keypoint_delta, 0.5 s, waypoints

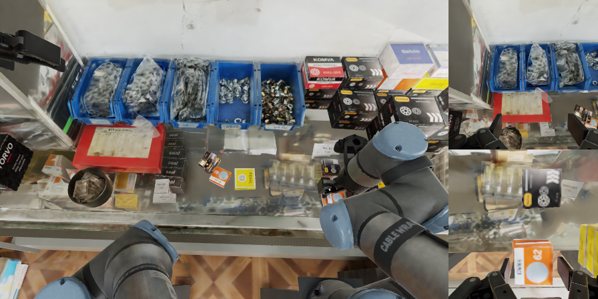R 317 696 228, 0 100 0, 100 0 -4, 67. L -321 302 329, 4 87 48, 100 -1 -7, 88. Camera 734, -1 88 48, 100 1 0

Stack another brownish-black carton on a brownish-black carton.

R500480500495500500505500500
